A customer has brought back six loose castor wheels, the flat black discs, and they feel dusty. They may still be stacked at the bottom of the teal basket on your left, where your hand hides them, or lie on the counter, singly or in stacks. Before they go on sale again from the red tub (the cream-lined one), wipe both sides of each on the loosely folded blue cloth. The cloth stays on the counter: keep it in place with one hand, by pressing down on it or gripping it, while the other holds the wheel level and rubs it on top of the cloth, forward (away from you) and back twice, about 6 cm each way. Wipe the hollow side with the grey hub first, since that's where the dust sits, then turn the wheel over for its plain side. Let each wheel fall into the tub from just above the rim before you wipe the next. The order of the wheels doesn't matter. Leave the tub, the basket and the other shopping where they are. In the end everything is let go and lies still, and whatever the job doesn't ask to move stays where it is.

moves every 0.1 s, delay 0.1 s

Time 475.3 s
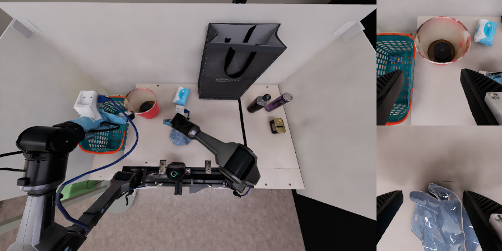C573 R482662299492597524599511490081 L423610297500582558600501498087

R501509500500499498470
R501509500500499498486
R501509500500499498486
R501508500500499498486
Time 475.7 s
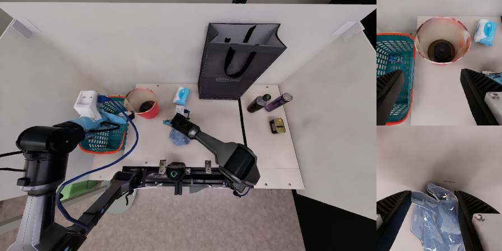C573 R482662299491597525599511490065 L423610297500582558600501498087

R501508499
R502508499
R502507498
R502507498
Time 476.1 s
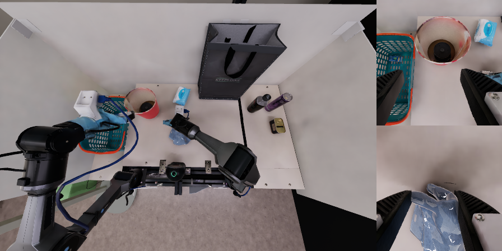C573 R482662300491596526599511491065 L423610297500582558600501498087

R502506496499505499490
R501506494499511499490
R501506493498515499490
R501506492498517499490
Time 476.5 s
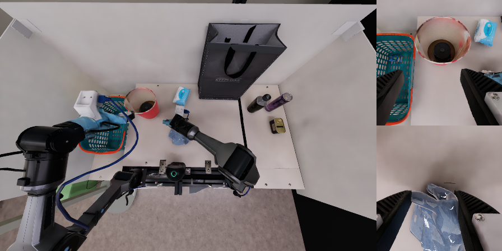C573 R482662300493596528598512483065 L423610297500582558600501498087

R502506489497519499490
R502506488497519499490
R502507489497514498489
R504508491497507497491
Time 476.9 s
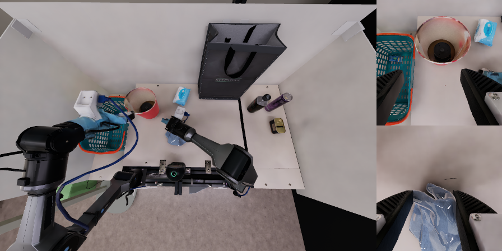C573 R480662299497595530593514465060 L423610297500582558600501498087

R505508492496503497535
R505508492496501497536
R505507493496501497525
R504501493497501498506
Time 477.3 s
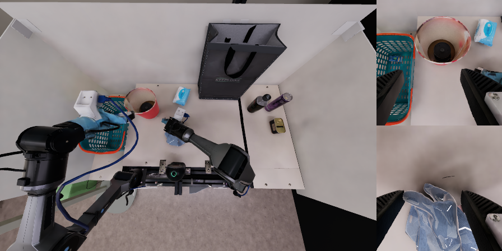C573 R482666297501596527593509463093 L423610297500582558600501498087

R500492497
R497489500
R496490501501500503500
R496491502502500503500
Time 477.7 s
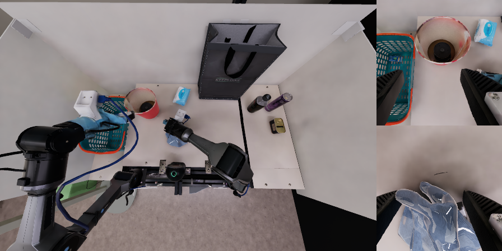C573 R482666296503597525592507462094 L423610297500582558600501498087

R497493502
R497488502
R499483501
R499470501
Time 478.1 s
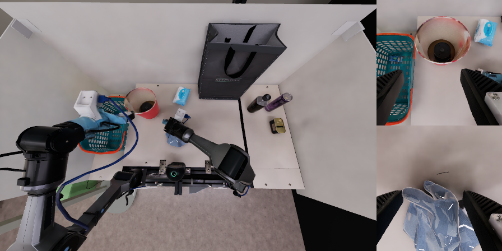C573 R482663297501597526592509462094 L423610297500582558600501498087

R500458500
R511454504500498500492
R524455508501496500492
R539459512502494500495
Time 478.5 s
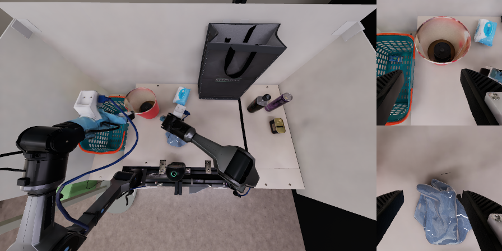C573 R483649297499596527593510465087 L423610297500582558600501498087

R550461517503495500500
R558464517504494499500
R562466515505494498500
R556473511505494497500
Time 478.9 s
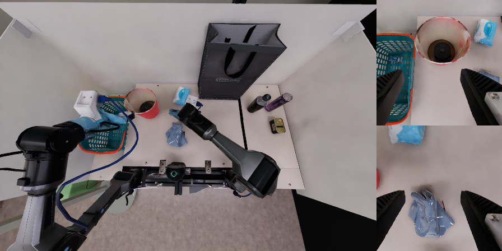C573 R500635302497595531595513472087 L423610297500582558600501498087

R549478507504495497500
R543482505504495497500
R531489503502496498500
R531489502503496498500
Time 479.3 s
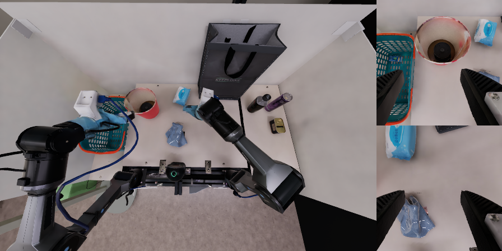C573 R514626304496593536597512478087 L423610297500582558600501498087

R535488501504496498500
R540485501505496497500
R531487502504497498500
R530487501504497498500
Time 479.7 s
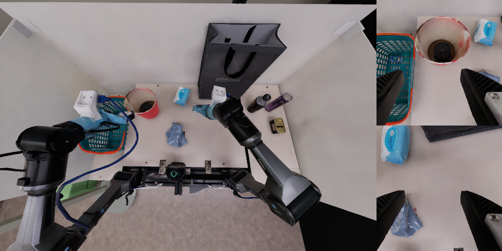C573 R526621304497591540598511483087 L423610297500582558600501498087

R533487498505497497500
R539486496505496496500
R531489498504497497500
R531489497505497497500
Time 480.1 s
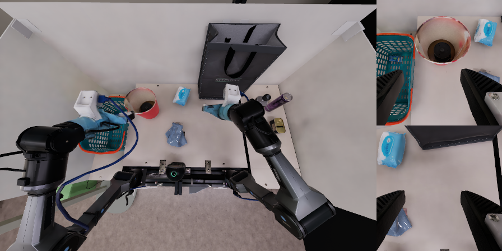C573 R536616303498589545599509487087 L423610297500582558600501498087

R534489494505497496500
R538486492506497495500
R528489495505497497500
R526491494505497497500
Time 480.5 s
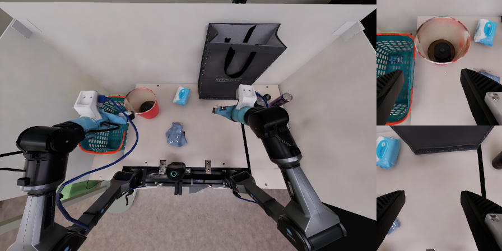C573 R547611300500586550599506491087 L423610297500582558600501498087

R525492492505497496500
R526492492506498496500
R523491495506498496500
R515495499504499498500
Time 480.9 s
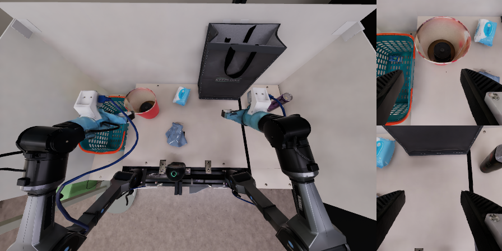C573 R555608296502584554600502494087 L423610297500582558600501498087

R511496500503499499500
R510497499503499499500
R510497499503499499500
R509497499504499499500
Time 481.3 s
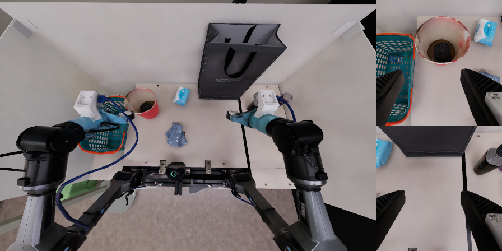C573 R559607294502583556600500495087 L423610297500582558600501498087

R509497500503499499500
R508498500503499499500
R508498501503500499500
R507498501503500499500
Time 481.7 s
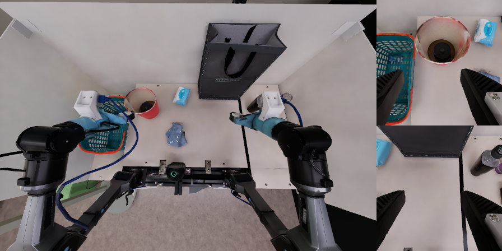C573 R561606293503582558600499497087 L423610297500582558600501498087

R505499502
R503499504
R501500504
R501500505
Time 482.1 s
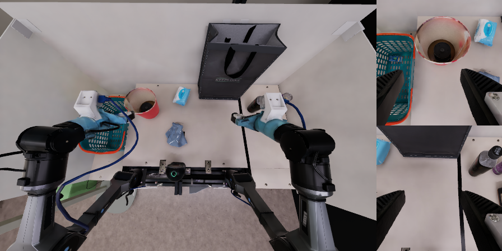C573 R562605292503581558600498497087 L423610297500582558600501498087

R501500505
R501500505
R501500504
R501501502
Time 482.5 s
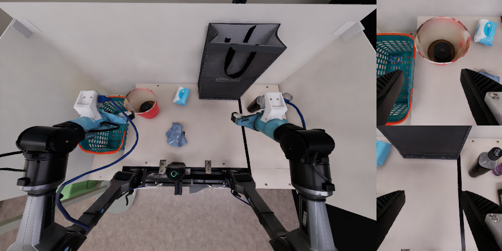C573 R562605293503580560600498497087 L423610297500582558600501498087

hold
hold
hold
hold
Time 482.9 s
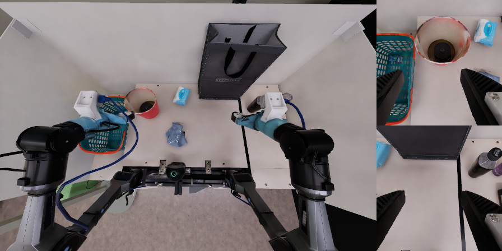C573 R562605293503580560600499497087 L423610297500582558600501498087

hold
hold
hold
hold
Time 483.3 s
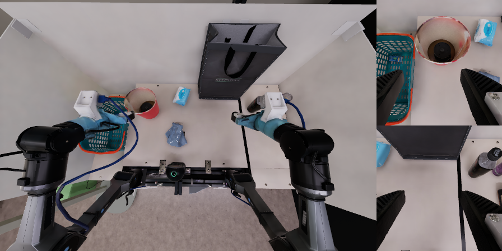C573 R562605293503580560600499497087 L423610297500582558600501498087

hold
hold
hold
hold
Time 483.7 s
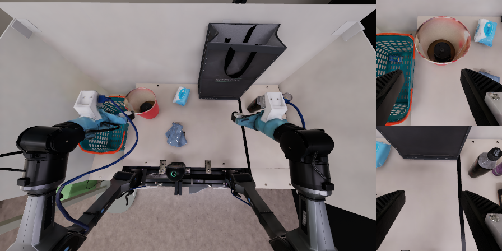C573 R562605293503580560600499497087 L423610297500582558600501498087

hold
hold
hold
hold
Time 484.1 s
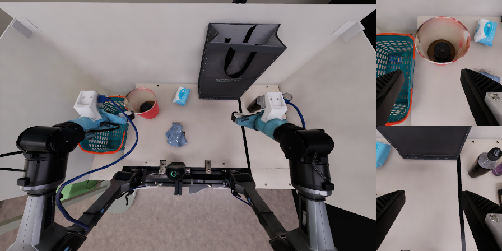C573 R562605293503580560600499497087 L423610297500582558600501498087

done
